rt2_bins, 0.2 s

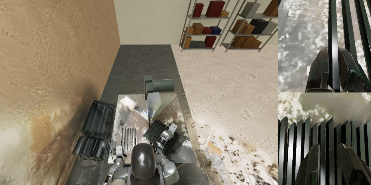R 335 -259 46, 44 -38 -81, -66 -75 0, 23. L 213 197 14, 81 2 -58, 3 -100 1, 12. Camera -53 14 1055, 66 1 -75, -1 -100 -3

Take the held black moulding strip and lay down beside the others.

0 128 128 128 128 128 128 181 128 127 128 128 128 128 254
